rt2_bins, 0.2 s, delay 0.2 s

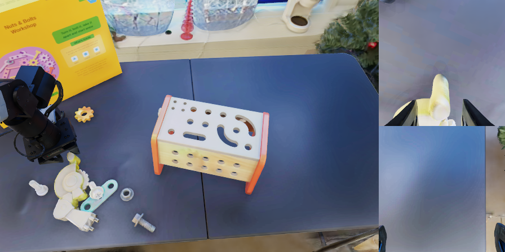R 276 -441 321, 51 0 -86, 1 -100 1, 98. L 347 327 62, 7 -9 -99, 36 -93 11, 40. Camera 15 71 631, 55 -8 -83, -12 -99 1

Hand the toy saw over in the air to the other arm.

0 128 128 128 128 128 128 0 128 127 125 128 128 128 152
